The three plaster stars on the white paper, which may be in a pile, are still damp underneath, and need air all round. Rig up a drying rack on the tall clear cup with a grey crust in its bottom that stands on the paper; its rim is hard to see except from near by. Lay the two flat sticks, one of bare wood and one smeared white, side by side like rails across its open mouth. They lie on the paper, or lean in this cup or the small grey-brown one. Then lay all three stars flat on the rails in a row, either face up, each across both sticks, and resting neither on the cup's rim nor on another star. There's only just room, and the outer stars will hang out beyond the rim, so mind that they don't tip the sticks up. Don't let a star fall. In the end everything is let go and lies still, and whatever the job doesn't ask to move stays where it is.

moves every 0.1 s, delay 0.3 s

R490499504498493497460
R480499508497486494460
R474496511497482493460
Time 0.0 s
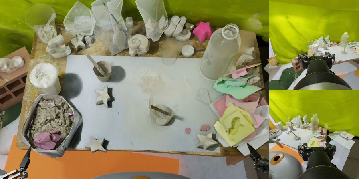C568 R581712306475559577595501531102e581672161 L422710304525525593597500474102e440670153

R473497511496482493460e561489533
R474497512497483493460e562485539
R475499510496483493471
R475500510496483493487
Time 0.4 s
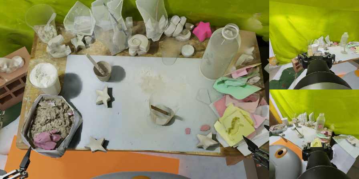C568 R572710310464566566586495551048e597671170 L422710304525525593597500474102e440670153

R475498511497482493500
R477499510496482492500e560447568
R478500510496483491500e551444574
R478501510496482491500
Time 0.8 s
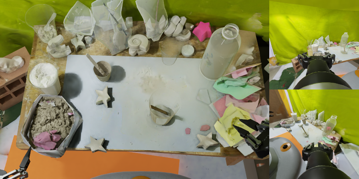C568 R563710314457572554572491569020e618663186 L422710304525525593597500474102e440670153

R477500511496482492500
R480499514497483492500
R484499513497483490500e486361605
R473495515497481492500e469350614
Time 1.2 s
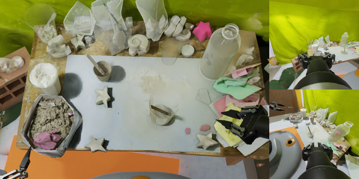C568 R552709318452579537551491585020e638644213 L422710304525525593597500474102e440670153

R470494518496477489500e455332629
R467494521495473487500e439318639
R466493523495469484500e424305647
R470493525495467481500e412296647
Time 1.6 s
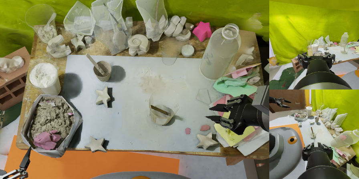C568 R545710321450583526537493593020e640637233 L422710304525525593597500474102e440670153

R477493526497468479500e405290640
R488493527498470478500e400288625
R504495526500477478500e406295600
R518496528501482478500e408307578
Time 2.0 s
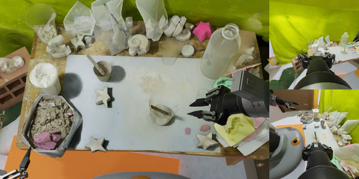C568 R530709323446584512517497598020e636633253 L422710304525525593597500474102e440670153

R533497533503488478500e414330555
R547497540505494478500e426362532
R549494544506498482500e445403512
R530493533505499489500e470455503
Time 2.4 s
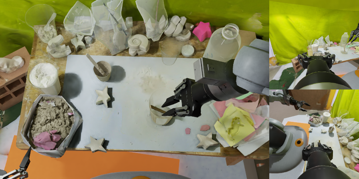C568 R516708321449586495493502600020e627614275 L422710304525525593597500474102e440670153

R505498510501498496500
R496500502500497498500
R495499502499496499500
R497500502
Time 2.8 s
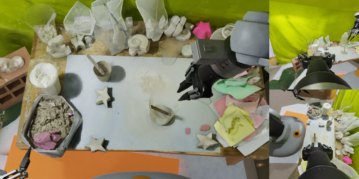C568 R527707331465594496487500599020e609583285 L422710304525525593597500474102e440670153

R500500502
hold
hold
R490508497500499503500
